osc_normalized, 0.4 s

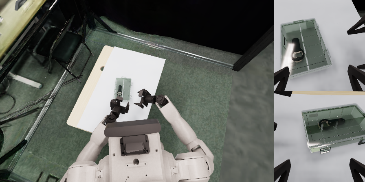R 477 -34 87, 34 79 -51, 92 -38 1, 89. L 449 75 126, 77 -34 -54, -41 -91 -1, 89. Camera 60 -12 1283, 37 -2 -93, -9 -100 -1

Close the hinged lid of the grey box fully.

done
